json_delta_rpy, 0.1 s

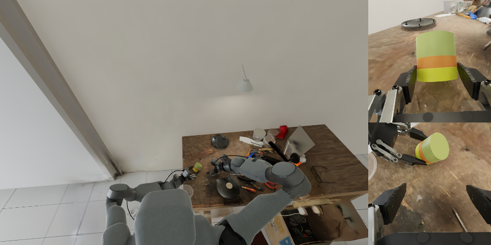R 493 -266 112, 37 44 -82, 77 -64 1, 85. L 547 -173 30, 57 -77 -27, -80 -60 0, 56. Camera -97 -57 1250, 70 -4 -72, -9 -100 -3

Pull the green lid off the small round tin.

{"right": {"position": {"x": 5.2, "y": 13.3, "z": -2.5}, "rotation": {"roll": 0.0, "pitch": -0.1, "yaw": -1.3}}, "left": {"position": {"x": -1.7, "y": 2.1, "z": -2.3}, "grip": 0.54}}
